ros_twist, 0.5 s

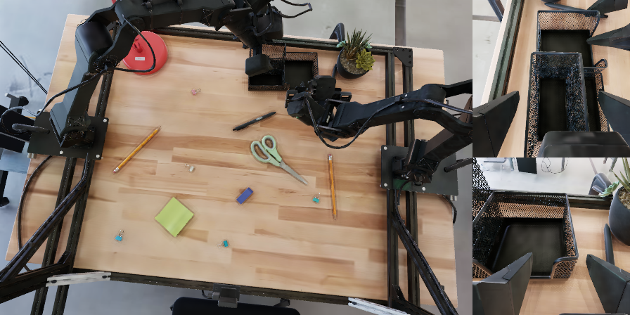R 221 -188 35, 85 6 -52, 8 -100 0, 55. L 278 -49 91, 5 -58 -81, -100 -8 -1, 79. Camera -166 6 782, 20 1 -98, 10 -99 1

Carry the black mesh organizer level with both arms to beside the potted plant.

right_twist: {linear: {x: -0.017, y: -0.002, z: 0.045}, angular: {x: 0.00, y: 0.00, z: 0.00}}
right_gripper: {position: 0.056}
left_twist: {linear: {x: -0.001, y: 0.012, z: 0.051}, angular: {x: 0.00, y: 0.00, z: 0.00}}
left_gripper: {position: 0.079}
